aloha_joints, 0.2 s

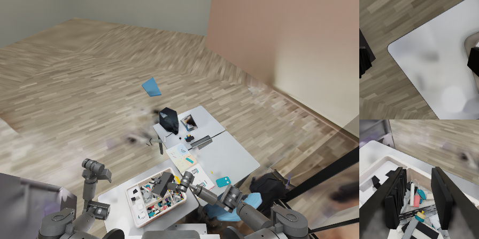R joints 138 -93 -140 -71 28 56 5, 408 173 228, 38 74 -56, 88 -47 -2, 23. L joints 55 72 -86 -106 -14 142 -22, 419 539 212, 1 0 -100, 2 -100 0, 96. Camera -51 -19 1431, 66 -1 -75, -1 -100 1
[0.965, 1.264, -1.509, -1.856, -0.246, 2.472, -0.384, 1.00, 2.407, -1.624, -2.438, -1.236, 0.487, 0.975, 0.087, 0.24]

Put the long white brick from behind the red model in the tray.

[0.965, 1.264, -1.509, -1.856, -0.246, 2.472, -0.384, 1.00, 2.406, -1.615, -2.433, -1.255, 0.486, 0.987, 0.090, 0.24]
